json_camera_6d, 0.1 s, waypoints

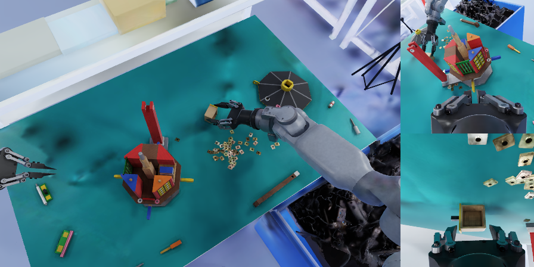R 43 -74 1002, -76 -15 63, -44 83 -33, 62. L -365 93 693, 70 16 70, -10 99 -14, 10. Camera 906, 0 -45 -89
{"right": {"position": [0.043, -0.074, 1.002], "rotation": [0.475, 0.530, 0.702, -0.443, 0.834, -0.330], "gripper": 0.062}, "left": {"position": [-0.365, 0.093, 0.693], "rotation": [0.712, -0.027, -0.701, -0.096, 0.986, -0.136], "gripper": 0.010}}

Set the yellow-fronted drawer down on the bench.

{"right": {"position": [0.040, -0.074, 1.009], "rotation": [0.476, 0.533, 0.699, -0.446, 0.832, -0.330], "gripper": 0.063}, "left": {"position": [-0.365, 0.093, 0.693], "rotation": [0.713, -0.030, -0.701, -0.093, 0.986, -0.136], "gripper": 0.009}}
